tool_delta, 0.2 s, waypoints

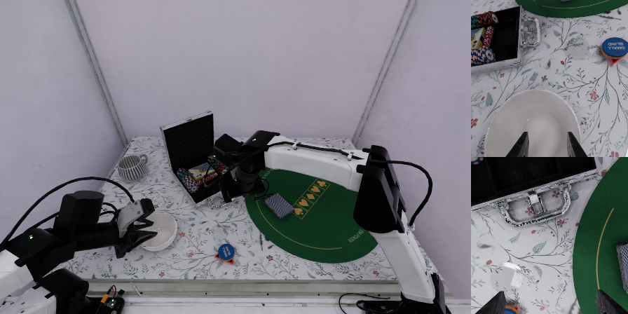R 11 537 452, -12 95 28, 93 2 36, 78. L -234 546 339, 64 59 48, 50 15 -85, 32. Camera 656, 0 64 77, 100 0 0

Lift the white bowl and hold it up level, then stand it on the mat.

R485493503499490500499 L507514500488500507499
